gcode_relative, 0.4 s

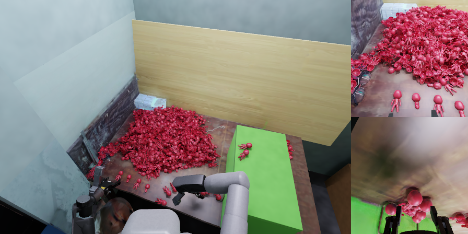R 409 -226 60, 18 -51 -84, 94 35 -1, 52. L 463 320 177, 77 -22 -60, -27 -96 1, 70. Camera -57 -41 1235, 70 -3 -71, -5 -100 0

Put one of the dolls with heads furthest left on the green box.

T1 G91 G1 X5.7 Y-13.9 Z-25.7 A0.1 B-0.1 C0.2 S52.0
